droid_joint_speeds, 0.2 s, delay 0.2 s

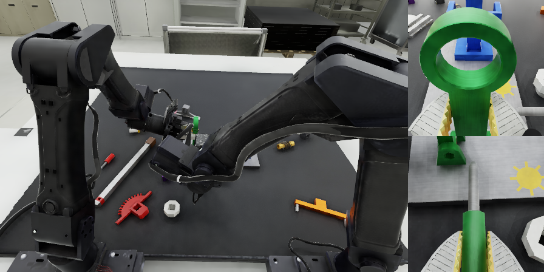R joints 69 110 56 -16 41 62, 244 38 55, 72 -1 -70, -2 -100 0, 14. L joints -4 121 58 -2 72 62, 356 63 90, 3 -96 -28, -100 -3 1, 22. Camera -155 38 522, 76 -1 -65, 2 -100 4

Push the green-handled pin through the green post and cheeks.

[-0.07, 0.08, 0.04, 0.12, -0.02, -0.14, 1.00, 0.00, 0.00, 0.00, 0.00, 0.00, 0.00, 1.00]
